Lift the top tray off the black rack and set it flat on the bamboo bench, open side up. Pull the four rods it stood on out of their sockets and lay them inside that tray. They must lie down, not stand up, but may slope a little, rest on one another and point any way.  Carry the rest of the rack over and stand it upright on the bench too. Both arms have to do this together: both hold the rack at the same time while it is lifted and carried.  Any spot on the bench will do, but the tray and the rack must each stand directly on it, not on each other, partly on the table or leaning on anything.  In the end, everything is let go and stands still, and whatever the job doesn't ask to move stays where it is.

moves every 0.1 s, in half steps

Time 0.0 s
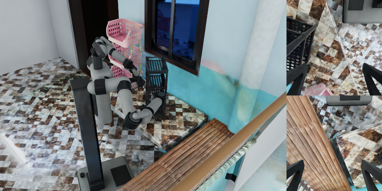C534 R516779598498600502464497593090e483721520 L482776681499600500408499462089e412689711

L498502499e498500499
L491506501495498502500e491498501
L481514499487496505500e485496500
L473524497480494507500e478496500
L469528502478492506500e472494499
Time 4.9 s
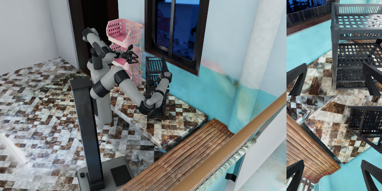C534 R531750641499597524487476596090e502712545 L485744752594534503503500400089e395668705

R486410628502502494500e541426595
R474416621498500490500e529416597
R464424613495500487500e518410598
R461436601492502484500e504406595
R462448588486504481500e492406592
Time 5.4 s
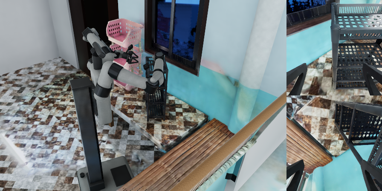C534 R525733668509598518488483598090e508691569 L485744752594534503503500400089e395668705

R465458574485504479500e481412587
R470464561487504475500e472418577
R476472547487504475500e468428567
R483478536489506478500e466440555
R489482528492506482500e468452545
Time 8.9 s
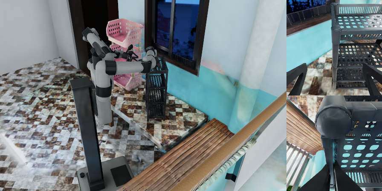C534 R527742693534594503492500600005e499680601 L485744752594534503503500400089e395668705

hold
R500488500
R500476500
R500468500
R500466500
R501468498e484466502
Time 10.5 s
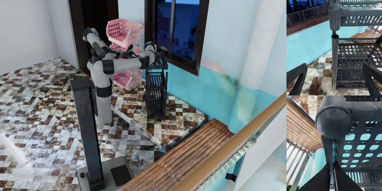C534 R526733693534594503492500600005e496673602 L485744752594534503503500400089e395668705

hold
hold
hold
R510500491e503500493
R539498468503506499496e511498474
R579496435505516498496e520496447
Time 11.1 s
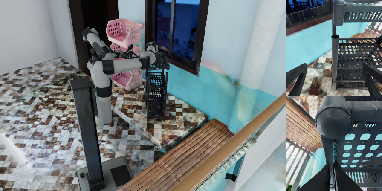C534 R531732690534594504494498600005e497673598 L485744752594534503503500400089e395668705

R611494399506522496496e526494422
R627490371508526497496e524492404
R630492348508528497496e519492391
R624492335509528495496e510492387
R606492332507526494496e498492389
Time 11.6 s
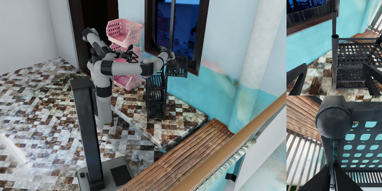C534 R561730656538592503516491598005e501671575 L485744752594534503503500400089e395668705

R587490337506524496496e491492397
R566490356506522496496e485494411
R544494388504518495496e484494433
R523496434502510496496e488496461
R507498479e497500486
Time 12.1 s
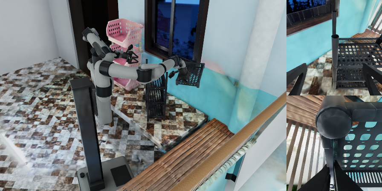C534 R575729626541591499531487594005e498669557 L485744752594534503503500400089e395668705

R497500503
R498500506
R500498506
R500496504
R501496503
hold
hold
R499498502
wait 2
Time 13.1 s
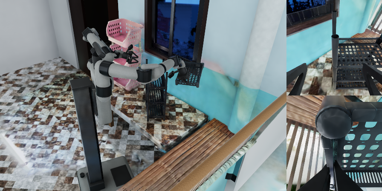C534 R574729627541591500530487594005e498670556 L485744752594534503503500400089e395668705

hold
R503506497502502501496e503504499
R507528488505504504496e505514493
R511560472508508508496e509528484
R517596453509514510496e512542477
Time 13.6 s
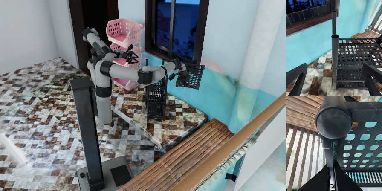C534 R576736625539592503533483593005e499674555 L485744752594534503503500400089e395668705

R518626430513520512496e511554468
R510654418514522512496e508564460
R500678396512526513496e504574454
R481702379509528515496e499582450
R459714364507530514496e489586448
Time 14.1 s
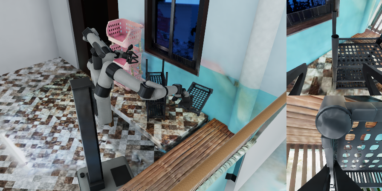C534 R578776603532594508554475580005e500691544 L485744752594534503503500400089e395668705

R434718350504530512496e480586444
R409716337500530511496e471584445
R382710326495528511496e462578445
R354696319490524509496e455572447
R333674317486522507496e449564446
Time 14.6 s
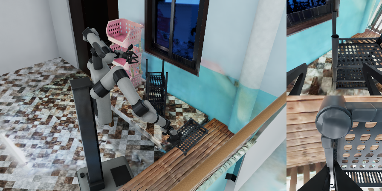C534 R553826562529596499573479565005e492710531 L485744752594534503503500400089e395668705

R315650320486518507496e444554451
R304622326484512507496e443544455
R297594332480506507496e443534459
R301564347480502507496e446524463
R309540365484498507496e450516469
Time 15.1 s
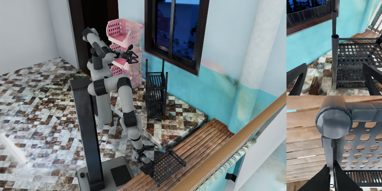C534 R507851522526595483578489561005e478720521 L485744752594534503503500400089e395668705

R324520382486494507496e455510473
R341504398486492507496e462506478
R366494416488492508496e468502483
R391490438491494507496e476500486
R421488456494496504496e482500491
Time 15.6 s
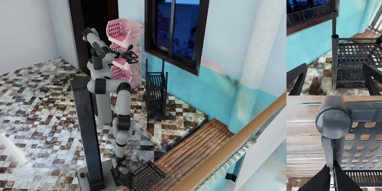C534 R474851501524594476575498566005e470722516 L485744752594534503503500400089e395668705

R452492476e492500494
R479496487e496498498
R490498494
R492498492
R492496492
R492496492
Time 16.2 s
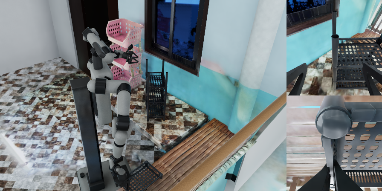C534 R471851499524594476574499567005e469722515 L485744752594534503503500400089e395668705

R494498493
R495498496
R494500498
R494500498
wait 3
R500510500
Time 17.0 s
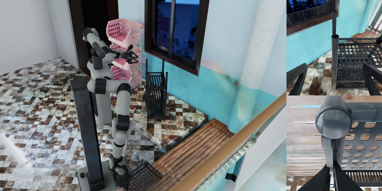C534 R471851498523594475574499567005e469722515 L485744752594534503503500400089e395668705

R500518500
R501520498
R505522509
R505522509
R503520503
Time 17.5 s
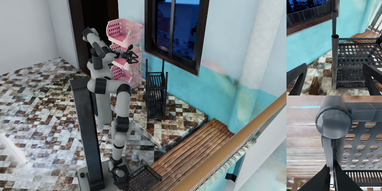C534 R470854497524594474574500567005e468725516 L485744752594534503503500400089e395668705

R502518505
R502516505
R504514506
R505514504
R505514504
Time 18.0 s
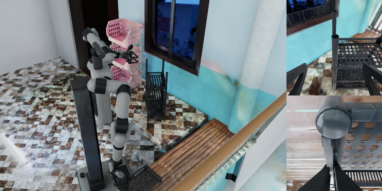C534 R470857497524594474574500567005e467728516 L485744752594534503503500400089e395668705

R503514503
R502514505e489510495
R502514505e487510495
R494514508
R492512499
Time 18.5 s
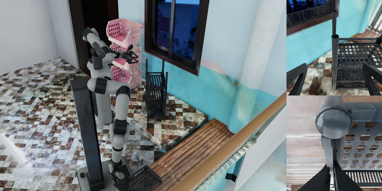C534 R470860498524594475574499567005e465731516 L485744752594534503503500400089e395668705

R502512501
R506512500
R506512507
R502508505
R501504503
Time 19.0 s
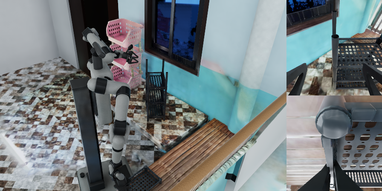C534 R470861497524594475574499567005e465732517 L485744752594534503503500400089e395668705

R504502502
R504502502
R504502502
hold
hold
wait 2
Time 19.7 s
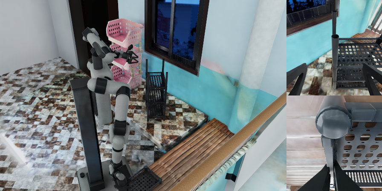C534 R470862497524594475574499567005e465732517 L485744752594534503503500400089e395668705

R500500500500498500540
R500500500500498500540
R500500500500500500540
R499500502500500500521
R499500502500500500507
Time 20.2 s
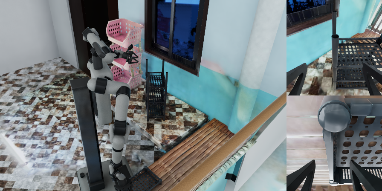C534 R471862497524594475574499567054e465732517 L485744752594534503503500400089e395668705

hold
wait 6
R505494504e505492498
R515472511500496500500e514470493
R527444520500494500500e525442487
R537414515498494499500e532414485
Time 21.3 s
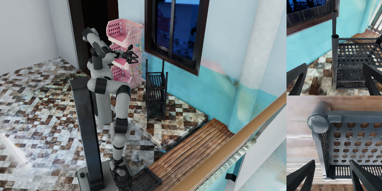C534 R472856503522595477573499569055e467725515 L485744752594534503503500400089e395668705

R538394513e532398485
R527390518e524394490
R517396518497502497500e515400495
R508412512496506498500e507418499
R507442505e502446501
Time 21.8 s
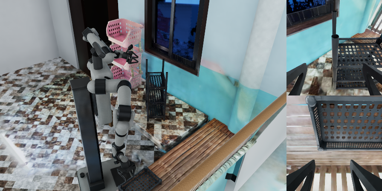C534 R476832509523594476574499568055e472704513 L485744752594534503503500400089e395668705

R506474496e500476500
R500492494
hold
hold
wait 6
R502506512503502499500e500506500
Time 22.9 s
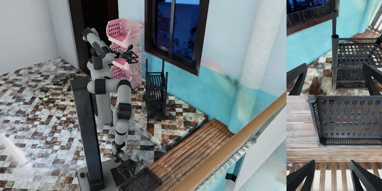C534 R476830509523594475574500568055e472702514 L485744752594534503503500400089e395668705

R506522548513508501500e502518501
R516542602525514502500e504538502
R526558669542520502500e505558504
R531558723555526503500e506574511
R536544764564528507500e508584518
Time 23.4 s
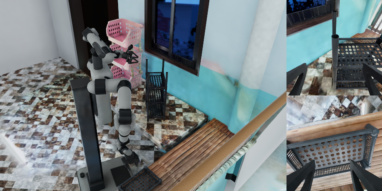C534 R480841542517599499585486551055e473712515 L485744752594534503503500400089e395668705

R546516802574530509500e510592528
R553476829582530512500e514594540
R531472703551516508500e508558527
R537444708553516507500e510558534
R547404753569522516500e512570550
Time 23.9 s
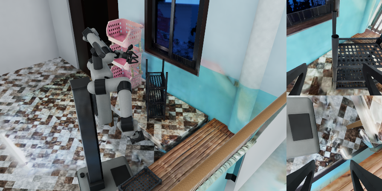C534 R489835605512587548595476520055e475730523 L485744752594534503503500400089e395668705

R537416704554514510500e509556541
R538380702559512509500e511552548
R541348705568516519500e512556559
R532376658552510511500e509544547
R530348647554508510500e512538550
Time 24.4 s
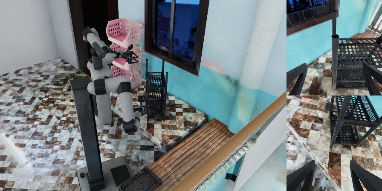C534 R498803654511552584598483497055e478744536 L485744752594534503503500400089e395668705

R537334636560512518500e511540558
R540292649569510516500e510544569
R533302615560506512500e511532563
R524358568544504509500e507520546
R514416534526504506500e505510526
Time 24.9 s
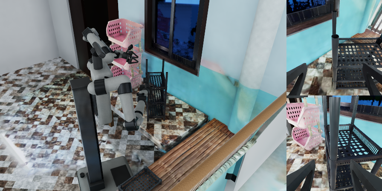C534 R505763680512512599599499488055e480752548 L485744752594534503503500400089e395668705

R509466515510502502500e502504512
R507486505
R506494500
R506496500
R506496500
R506496500
R504496502
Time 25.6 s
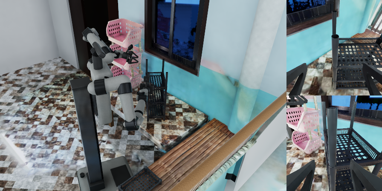C534 R505761681513510599599499487055e480752549 L485744752594534503503500400089e395668705

R502496501
hold
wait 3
R504502517e501508518
R509504556e505520556
R509504588e506524589
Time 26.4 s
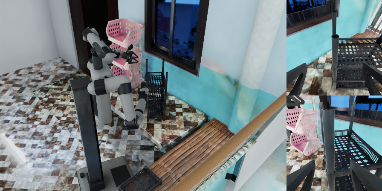C534 R508761687515509599599500485055e480754554 L485744752594534503503500400089e395668705

R501494581e506518580
R491492542e503506540
R488500513
R494514500
R494512500
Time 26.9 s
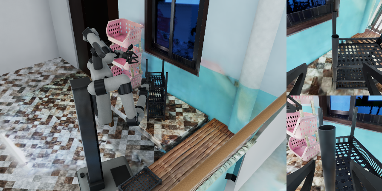C534 R508758696514507599599500486055e481756564 L485744752594534503503500400089e395668705

R492512499
R494510500
R498508499
hold
hold
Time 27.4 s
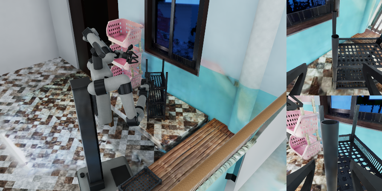C534 R507760695514508599599500486055e481756563 L485744752594534503503500400089e395668705

hold
hold
R500500500500500500460
R500500500500500500460
R500500500500500500461
R498500499500500500482
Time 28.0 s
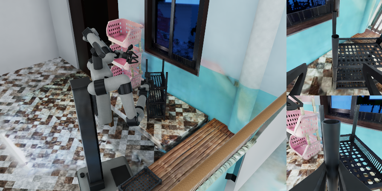C534 R507760695513508599599500487016e481756563 L485744752594534503503500400089e395668705

R500500500500500500485
R500500500500500500485
R500500500500500500485
R500488500
R500476500
R500466500
R502464501
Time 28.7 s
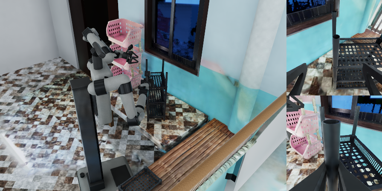C534 R507757695513509599599500487016e482755563 L485744752594534503504500400089e395668705

R502466496499502502490
R502466490496504505490
R503462488496504505490
R503462488494504504490
R508464486495506502490
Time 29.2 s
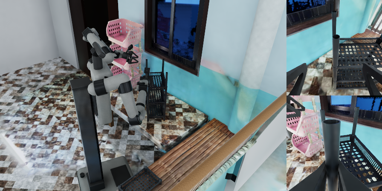C534 R506751693514516598599503485016e484753562 L485744752594534503504500400089e395668705

R507460488495506502490e496506505
R505464487494504504490e494510508
R503464488496504505490
R500470494
R504480500
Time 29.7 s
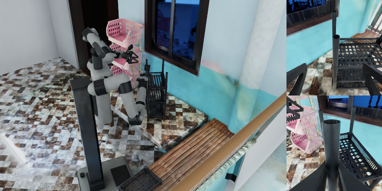C534 R506746690516523596598504483016e484753563 L485744752594534503504500400089e395668705

R506486500
R506486500
R506488500
R506488500
R504488502
R502492501
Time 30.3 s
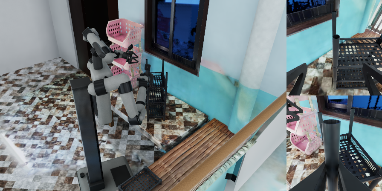C534 R507745690516522596598504482016e485753563 L485744752594534503504500400089e395668705

R500496500
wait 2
R494514498497498501490e502498496
R478558491487494505490e505490483
R457622474473488513490e513476462
R445692438456486518490e516460440
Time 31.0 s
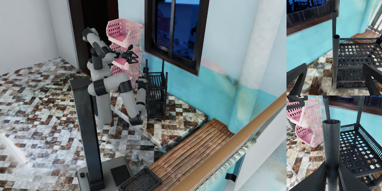C534 R500759687509533594599509488016e486750558 L485744752594534503504500400089e395668705

R451736389443488522490e518444425
R455756330435494525490e518428414
R469758266428502527490e513414410
R492654336455506514490e506444444
R504634302453512513490e501436444
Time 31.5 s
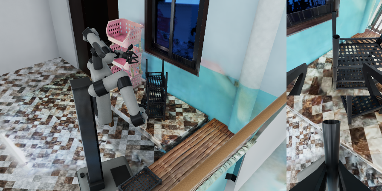C534 R490813646495574567596523482016e489734540 L485744752594534503504500400089e395668705

R489638227441522521490e497412434
R497614267448518515490e492432447
R506584239449524509490e485426446
R492548211448532511490e480410449
R493542255453524509490e482432460
